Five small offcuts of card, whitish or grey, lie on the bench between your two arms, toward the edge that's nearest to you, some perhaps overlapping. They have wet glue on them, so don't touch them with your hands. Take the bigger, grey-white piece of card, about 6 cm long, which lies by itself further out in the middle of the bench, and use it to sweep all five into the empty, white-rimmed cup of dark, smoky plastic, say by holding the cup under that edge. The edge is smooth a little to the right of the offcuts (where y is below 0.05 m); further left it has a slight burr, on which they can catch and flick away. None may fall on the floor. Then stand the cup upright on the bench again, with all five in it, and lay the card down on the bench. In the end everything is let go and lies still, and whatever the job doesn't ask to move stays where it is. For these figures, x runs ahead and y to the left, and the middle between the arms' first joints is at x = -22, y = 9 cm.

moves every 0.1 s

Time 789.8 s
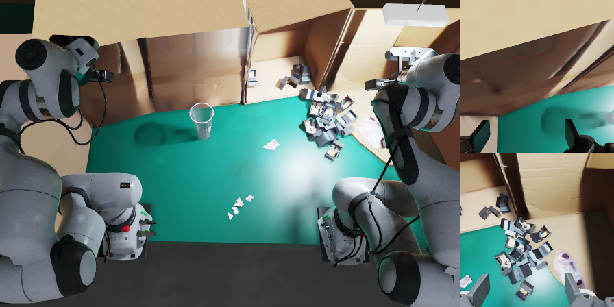C566 R626725412498587549600503499090e609682262 L397723417501588548600501495090e407681266

R496504500499498500500 L506503500499503501486
R491509499498497499500 L511507501498507502486
R480521499496492498500 L527516501495516505462
R469531498494488497500 L541524502492525507475
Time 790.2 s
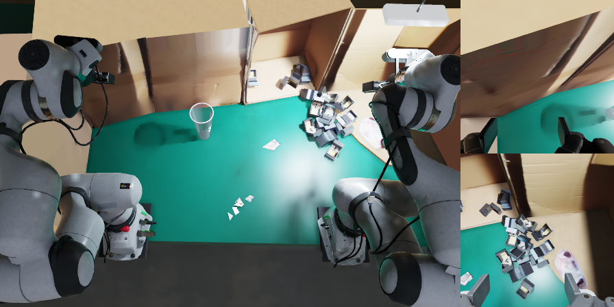C566 R624728411497588547600503502090e610682262 L400725417503588547599503488067e405680267

R454546498491482495494 L558534501489535510460
R444556498489478494494 L570542499487542512472
R438563499487475493491 L574545495486546513479
R435567499486474493500 L573546491486547513492
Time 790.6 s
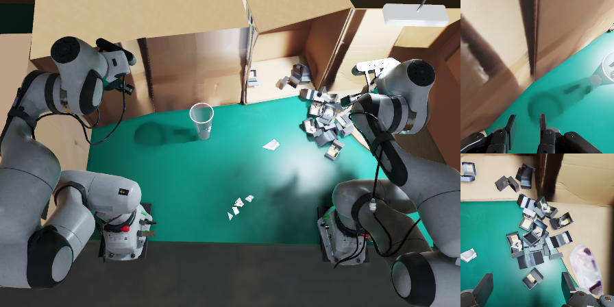C566 R609744409494593536598497522082e616679265 L420737416509594534586510450031e395675275

R434568500485474493494 L571546484486548513500
R433569500485473494500 L570546479486549513500
R433569500484473494493 L569546472486551513500
R433570500484473494500 L568546466486552513500
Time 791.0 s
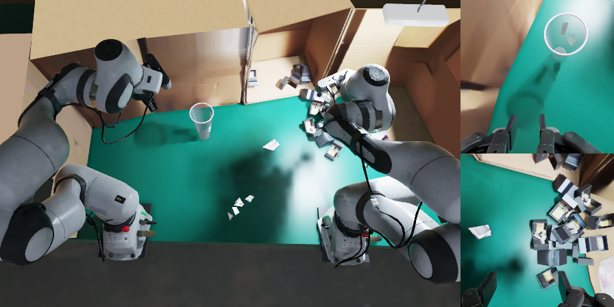C566 R590763407494597522588495547075e621668280 L440751409509598516549510414030e388667289

R432572501484473493493 L566542462487554512500
R430573502483473493500 L565538460488556511500
R432571503485477494495 L563529462490559509500
R434569505486481496500 L562522463492561507500
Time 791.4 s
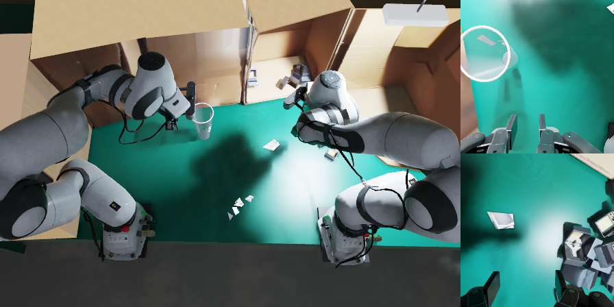C566 R572784404499600508573495568069e616657306 L458764397502600503493503400030e387660303

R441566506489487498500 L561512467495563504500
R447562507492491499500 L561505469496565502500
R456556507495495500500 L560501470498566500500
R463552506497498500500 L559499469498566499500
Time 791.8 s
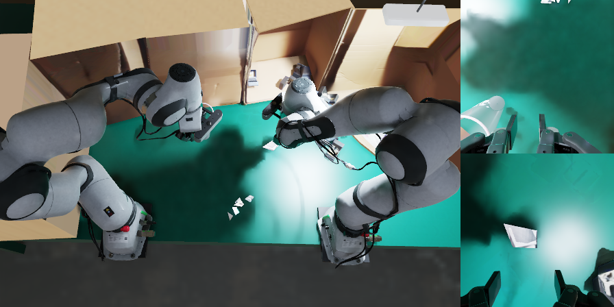C566 R558802405499600501566500575068e605655331 L474766387499600500433499426030e389657314

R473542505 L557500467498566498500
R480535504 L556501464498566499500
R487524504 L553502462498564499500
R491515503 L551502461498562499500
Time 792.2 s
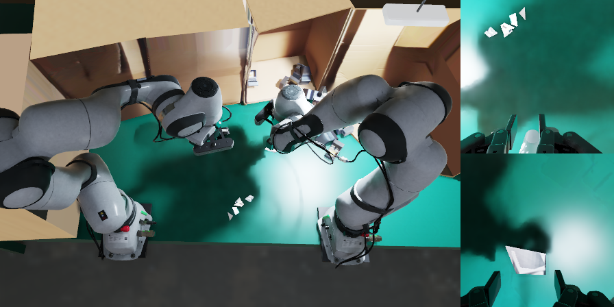C566 R553812405500600500566501575068e599658344 L489766377499600500401499484030e392656320

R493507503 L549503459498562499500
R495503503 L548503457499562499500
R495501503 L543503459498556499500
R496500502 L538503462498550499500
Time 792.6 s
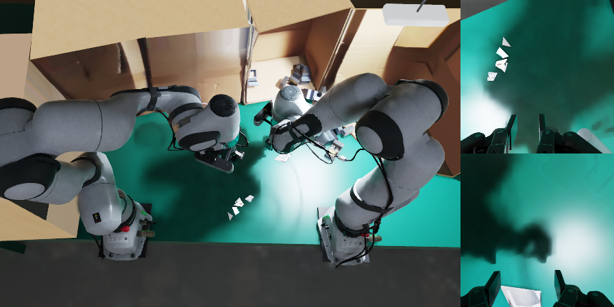C566 R553813405499600499566501575068e598658345 L501767364499600501410499544030e396655325

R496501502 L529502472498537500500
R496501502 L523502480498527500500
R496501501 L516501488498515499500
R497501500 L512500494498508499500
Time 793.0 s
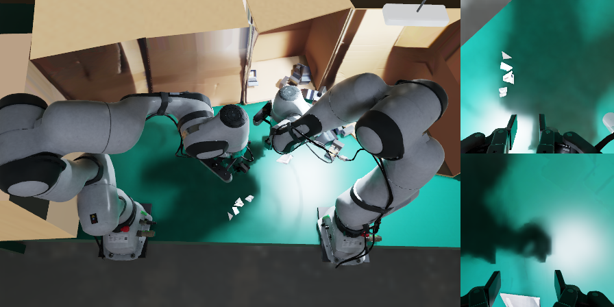C566 R552813406500600500566500575068e598659346 L506768359499600501425498566030e400654326

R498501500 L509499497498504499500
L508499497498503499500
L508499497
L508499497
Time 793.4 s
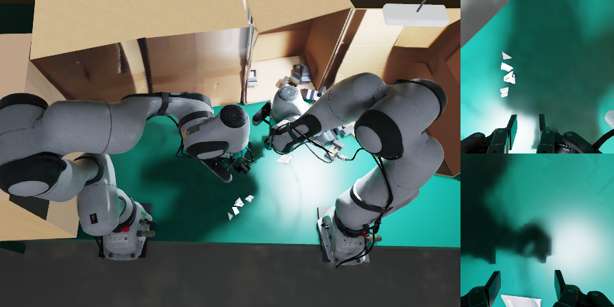C566 R552813406500600500566500575068e598659346 L507768358500600501426499568030e400654326

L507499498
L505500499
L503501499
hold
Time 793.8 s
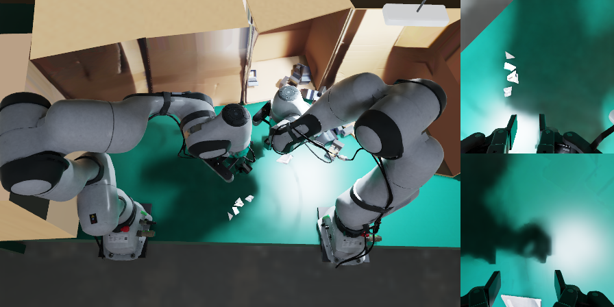C566 R552813406500600500566500575068e598659346 L508768358500600500427500569030e401654327

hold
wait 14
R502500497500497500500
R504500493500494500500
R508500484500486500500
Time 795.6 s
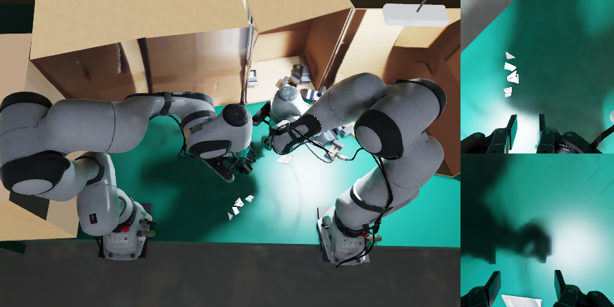C566 R551813405500600500564500576068e598659346 L508768358500600500427500569030e402654327

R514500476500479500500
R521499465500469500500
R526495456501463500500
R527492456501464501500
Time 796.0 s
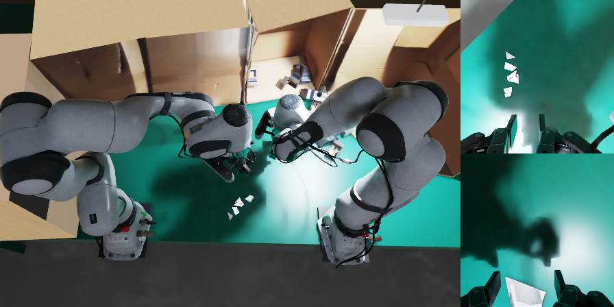C566 R555816397501600498539501592068e598658343 L508768358500600500427500569030e402654327

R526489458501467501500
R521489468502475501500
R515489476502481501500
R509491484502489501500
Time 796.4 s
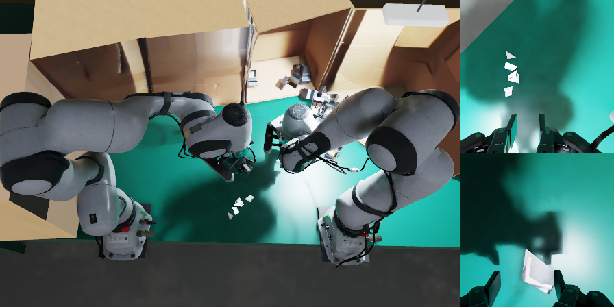C566 R561815388501600499516501599068e601656336 L508768358500600500427500569030e401654327

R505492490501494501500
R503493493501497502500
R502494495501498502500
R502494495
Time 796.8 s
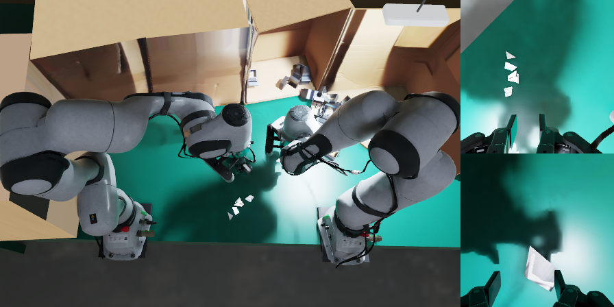C566 R561815388501600499513501599068e602655334 L508768358500600500427500569030e401654327

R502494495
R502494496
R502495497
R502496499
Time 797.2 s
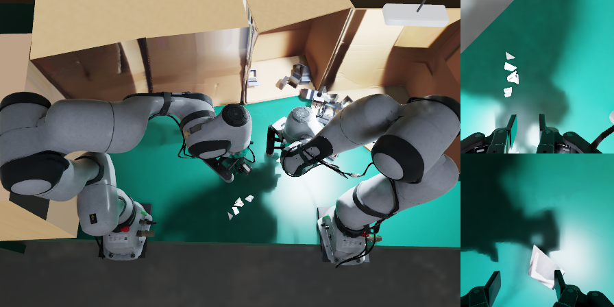C566 R561813386500600500512500599068e603655331 L508768358500600500427500569030e401654327

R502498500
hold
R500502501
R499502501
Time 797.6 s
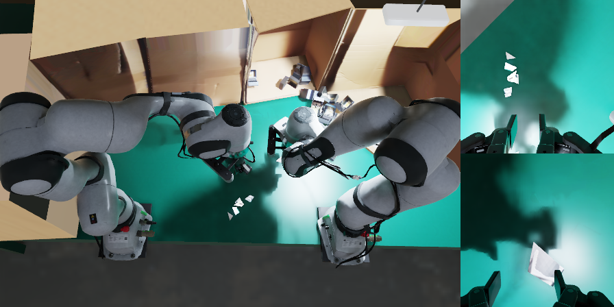C566 R562813386500600501512499599068e603655330 L508768358500600500427500569030e401654327

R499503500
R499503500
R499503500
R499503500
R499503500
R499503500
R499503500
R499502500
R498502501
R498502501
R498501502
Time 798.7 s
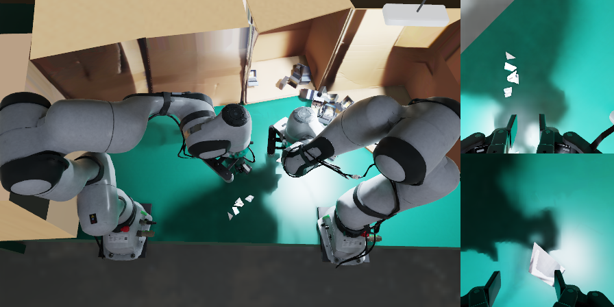C566 R562813386500600500512500599068e603655330 L508768358500600500427500569030e401654327

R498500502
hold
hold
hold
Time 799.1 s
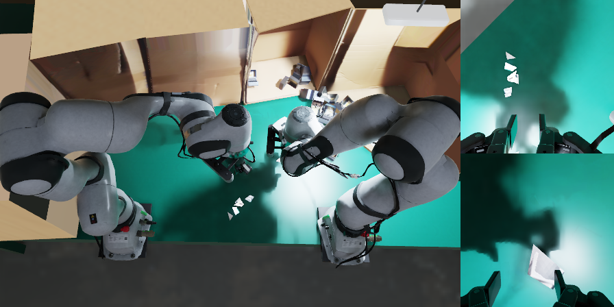C566 R561813387500600500512500599068e603655331 L508768358500600500427500569030e401654327

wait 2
R502501501500503499500
R503501502500507499500
R506504506500518499500
R509507510500528499500
R511510513500534500500
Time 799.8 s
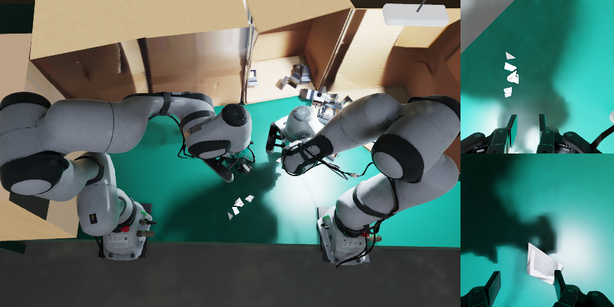C566 R563814387500600500528500596068e603655332 L508768358500600500427500569030e401654327

R511512515500536500500
R508515513501529500500
R506518511501523500500
R503517507501514500500
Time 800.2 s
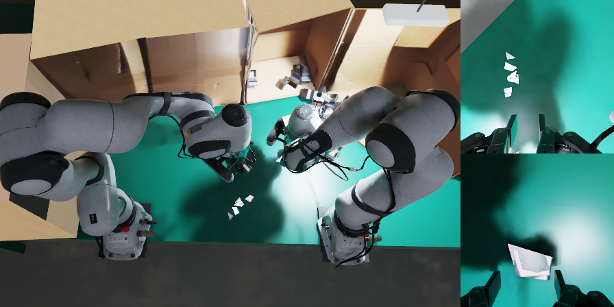C566 R565817390500600500553500585068e601656338 L508768358500600500427500569030e401654327

R501515505500508500500
R500509504500505500500
R500505504501503500500
R500502504502503500500
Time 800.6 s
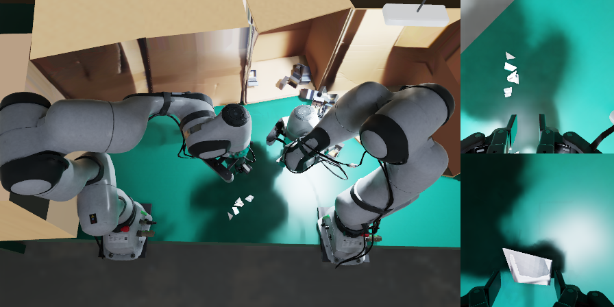C566 R565820390500600498556501583068e600657342 L508768358500600500427500569030e401654327

R500500504502502500500
R501500503
R501500503
R501500502
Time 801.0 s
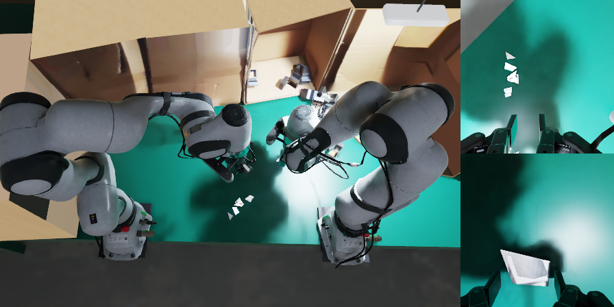C566 R565820391500600499557500582068e600657343 L508768358500600500427500569030e401654327

hold
hold
R499501498
R499501497
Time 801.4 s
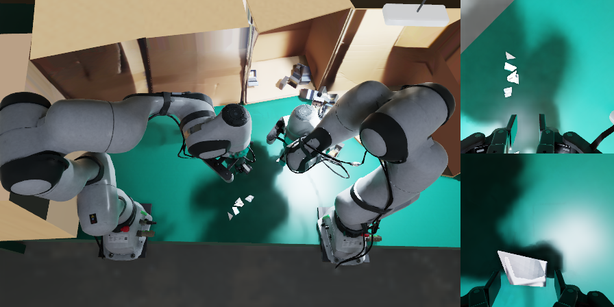C566 R565820392500600500558500581068e600658343 L508768358500600500427500569030e401654327

R499500497
R500500498
hold
hold
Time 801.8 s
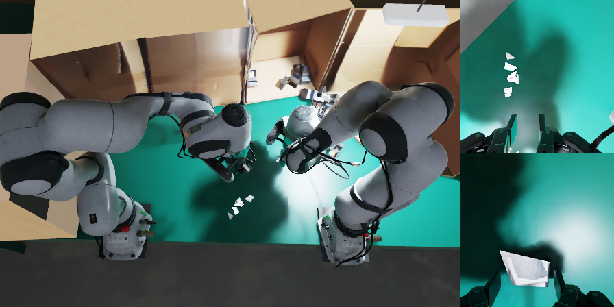C566 R565820391500600500558500582068e600658343 L508768358500600500427500569030e401654327

hold
R500501500
R500503500
R500505500
R500508500
R501509500
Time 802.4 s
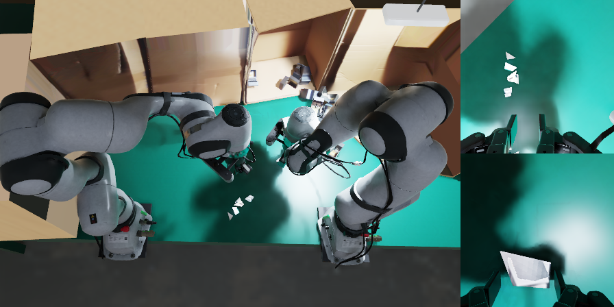C566 R565821391500600500558500582068e600658344 L508768358500600500427500569030e401654327

R501510501
R502511502
R502511503
R502511503
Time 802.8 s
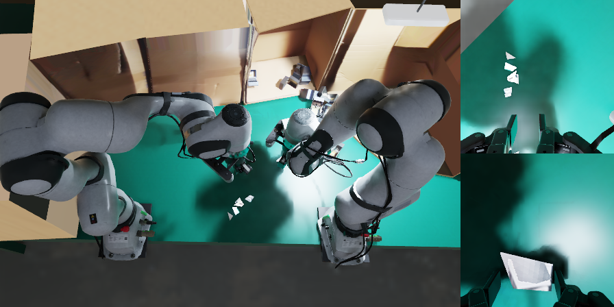C566 R565823391500600501557499582069e599659346 L508768358500600500427500569030e401654327

R500500500500500500500
hold
R500499500
hold
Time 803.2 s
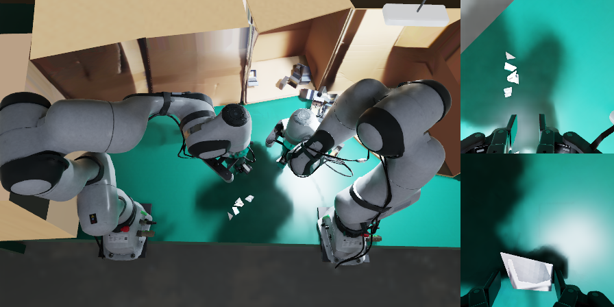C566 R565823391500600501557499582068e599659346 L508768358500600500427500568030e401654327

R500497500
R500495500
R501495500
R501495500
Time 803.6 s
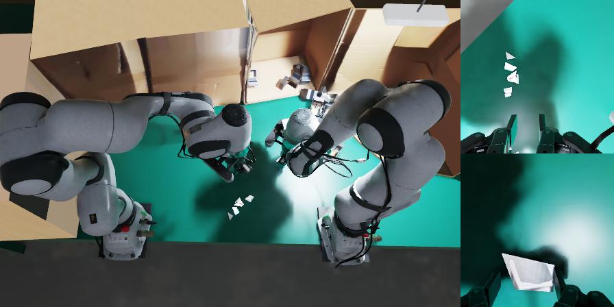C566 R564823390500600501558499582068e599658346 L508768358500600500427500568030e401654327

R502495501500499500492
R503495501500499500492
R503495501500499500489
R500500500
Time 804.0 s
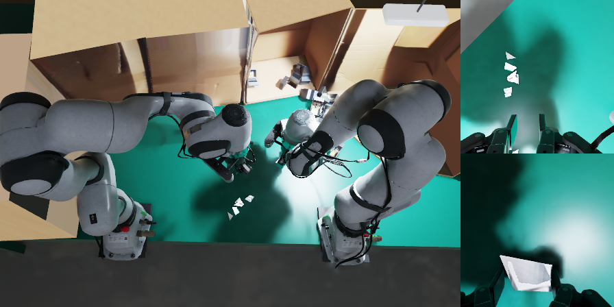C566 R563822390500600501557499582058e599658346 L508768358500600500427500568030e401654327

R500500500
R502493497
R502493497
R502492497
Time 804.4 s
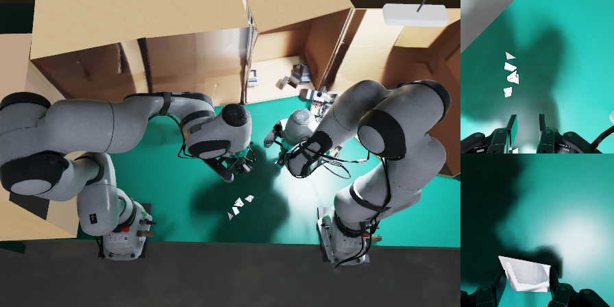C566 R562822389499600501558500581057e599658345 L508768358500600500427500568030e401654327

R504492499
R506492500500498499494
R507492500501498499494
R507491500501498499460
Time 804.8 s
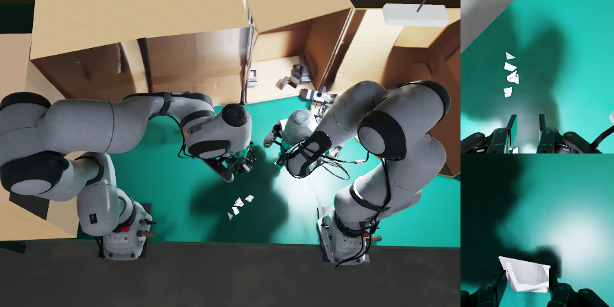C566 R562822389499600501558500582055e599658345 L508768358500600500427500568030e401654327

R506492500501499499460
R504493500501499499460
R502494501501499499460
R500497500
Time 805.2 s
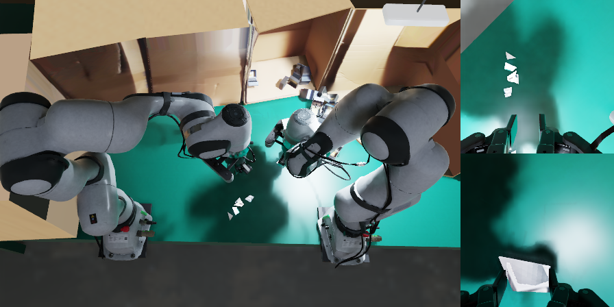C566 R564820389500600501557499582055e600657341 L508768358500600500427500568030e401654327

hold
R498501499
R498502499
R498502500
R498502500
R498502500
R498502500
R498502500
R498502500
R498502500
R498502500
R498502500
R498502500
R499502500
R499502500
R499502501
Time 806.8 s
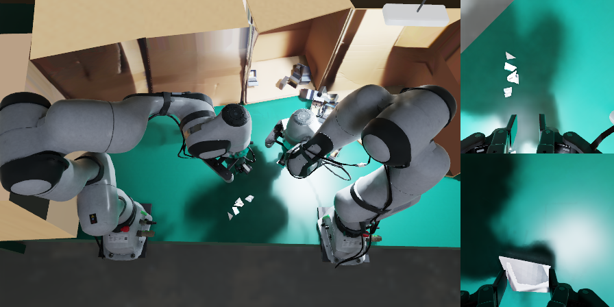C566 R564819389500600502557499582055e600657340 L508768358500600500427500568030e401654327

R499502501
R499501502
R499501502
hold
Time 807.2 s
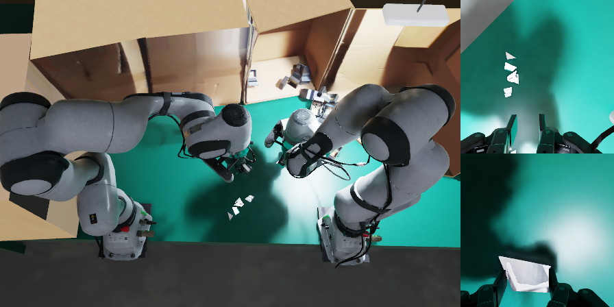C566 R563820389500600501557499582055e600657341 L508768358500600500427500568030e401654327

hold
hold
hold
hold
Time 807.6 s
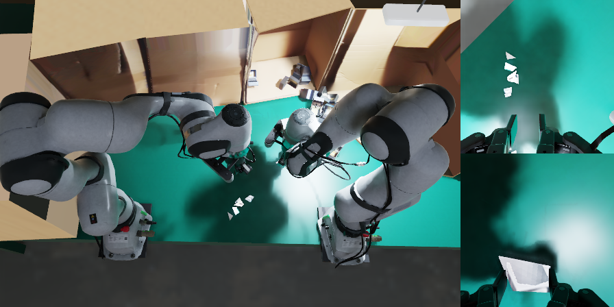C566 R564820389500600501557499582055e600657342 L508768358500600500427500568030e401654327

hold
R500496499 L502499500502500501500
R500493499 L503499500503501501500
R499484498499501500490 L509498499507503503500
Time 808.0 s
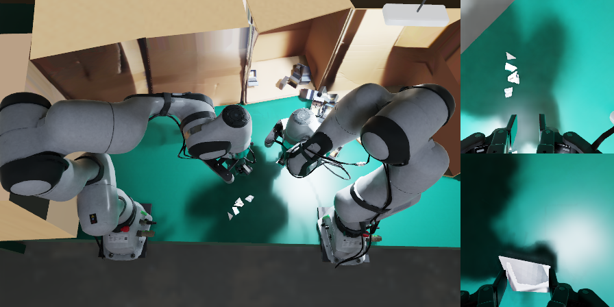C566 R563820389500600501557499582055e600657341 L508768357500600501427499569030e401654327

R498476498498502499490 L514497500511506504500
R492462493495503495490 L522496500516508506500
R487449489492504492490 L528495499519509508500
R476440480486507486490 L532496499520509509500
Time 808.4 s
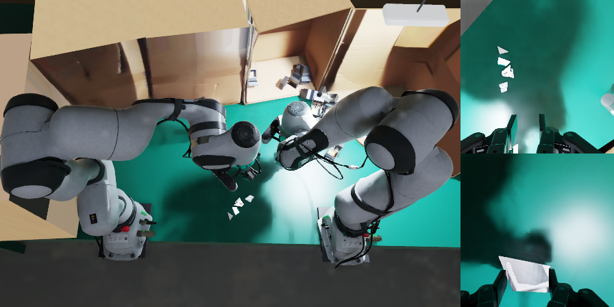C566 R561814388505600493560502580055e600656336 L512766356496599516433486573030e405654325

R466435473482511483490 L535496499520510510500
R454433465477515478490 L536497499520510510500
R446435461472518476490 L536497500520510510500
R442441459469519476490 L536497499521510510500
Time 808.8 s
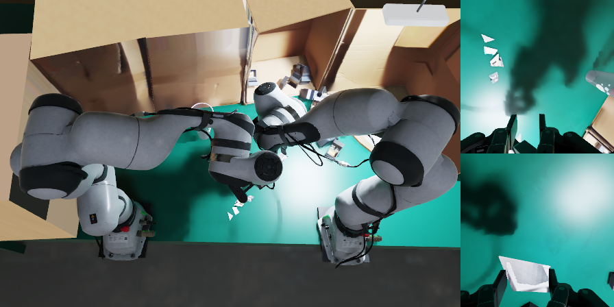C566 R551793378527592472572500570054e599656332 L520765355490593537443465574030e415655325

R439448460467520477490 L536496497521510509500
R442461465468518480490 L536496496520510509500
R447468469470516482490 L536496496520509509500
R458476476476512487490 L531500500517508508500
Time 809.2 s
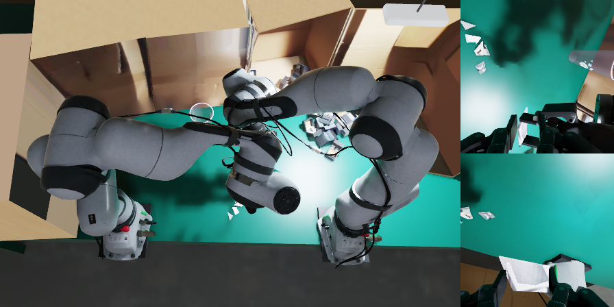C566 R539781370538575446583498556054e591661348 L528763354488582555454446570030e426656326

R466479480481509491490 L528504503515507506500
R476483484488505496490 L520512510510505504500
R483483486492503499490 L513516515507503503500
R488484487495501501490 L507519518505501502500
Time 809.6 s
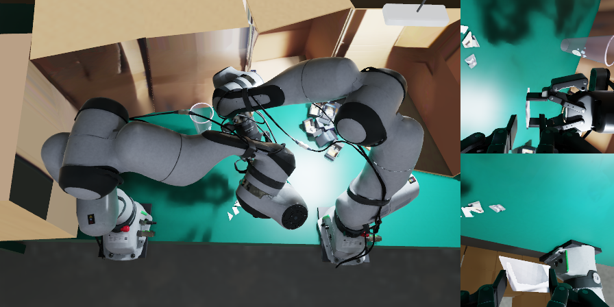C566 R534781368540566437586497552054e587666358 L532766356487576563460438567030e434659326

R490484487496501502490 L505519521503501501500
R491485488496501502490 L504519521
R492485488496501502490 L504519520
R494487490497501502490 L502518518
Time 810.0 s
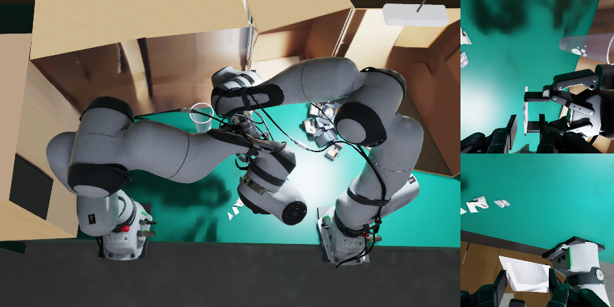C566 R532779366540565435586499551054e587666358 L532771361486575564460436566030e437660328

R496491494 L502518516
R500495497 L502516514
R502497500 L502515513
R503498501 L503513510
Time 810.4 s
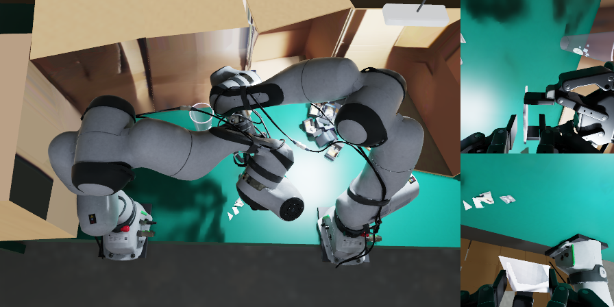C566 R531777365539564434586500551054e587666357 L531774364486575564460436566030e438660329

R503499500 L503511509
R503500500 L504508507
R503501499 L504506506
R502502498 L504505505
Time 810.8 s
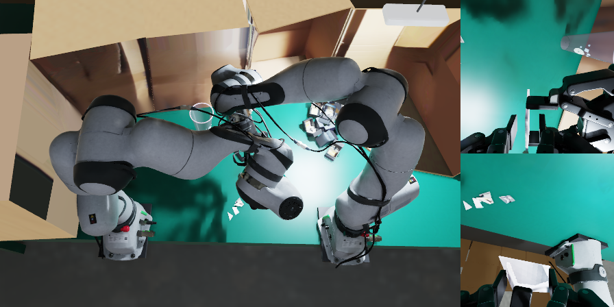C566 R531776365538564434586500550054e587666357 L531775365486575564460436566030e439660329

R502502498 L504504505
R501502499 L504505504
L503504504
L502504502
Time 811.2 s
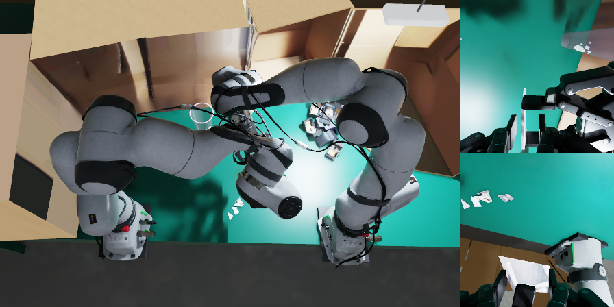C566 R532777365539564434586500550054e587666357 L532776366487575565460436566030e439660329

L501502500
hold
L501499498
L501498498
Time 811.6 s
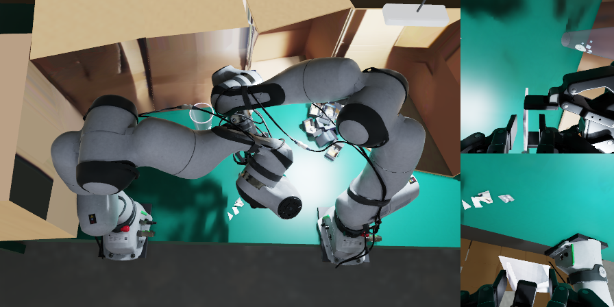C566 R532777365538564434586500550054e587666357 L532777366487575565461436566030e439661329

L500498499
hold
L500498501
L500498501
L500498501
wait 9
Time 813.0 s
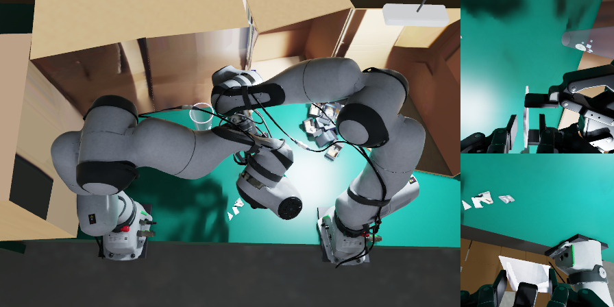C566 R532777365538565434586500551054e587666357 L532777366487575565460436566030e439661329

L499499500500499501480
L499499500500500501480
L499500500500500501470
L499501499500500501486
